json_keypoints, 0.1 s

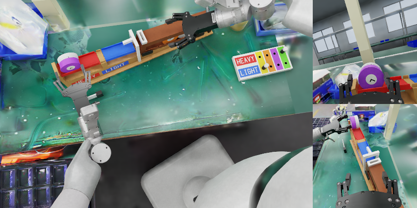R 500 -124 196, 39 82 -42, 90 -43 0, 70. L 565 197 161, 95 -19 26, -14 -97 -21, 70. Camera 192 124 948, 19 -12 -97, -53 -85 0
{"right": {"points": [452.8, -221.6, 246.2, 459.5, -104.1, 195.3, 540.7, -143.1, 195.8]}, "left": {"points": [451.0, 219.3, 130.1, 558.5, 152.9, 151.4, 570.8, 240.1, 170.5]}}

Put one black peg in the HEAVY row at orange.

{"right": {"points": [452.8, -221.4, 246.3, 459.2, -103.8, 195.4, 540.9, -143.0, 195.8]}, "left": {"points": [427.4, 223.9, 140.7, 535.0, 157.3, 161.5, 547.4, 244.9, 180.7]}}
